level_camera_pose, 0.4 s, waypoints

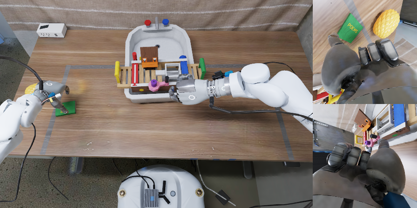R 75 655 413, -31 50 81, 94 5 33, 32, tips -50 -141 234, -47 -180 234, -20 -142 134, 1 -143 131, 21 -149 123. L -415 782 408, -25 97 -5, -19 0 98, 81, tips -76 121 219, -78 218 219, -32 149 122, -11 150 120, 9 156 112. Camera 845, -1 89 46, 100 1 0
R519664353469550581594505533032t500500500i500500500m500500500r500500500l500500500 L396696352475597495481500598081t500500500i500500500m500500500r500500500l500500500

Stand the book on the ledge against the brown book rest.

R519664353469549581594505533034 L392708351475597495481500598083
